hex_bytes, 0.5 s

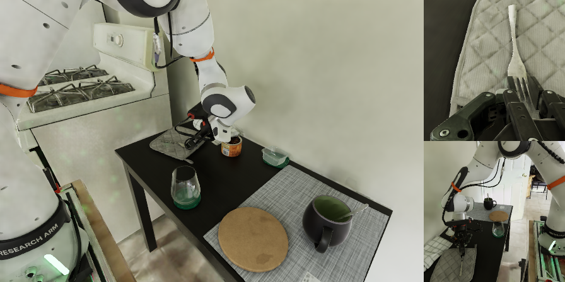R -89 483 744, -63 73 25, 39 3 92, 22. Camera 518, 0 53 85, 100 -1 0

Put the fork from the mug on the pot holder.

8028027FA8078097FD8B3
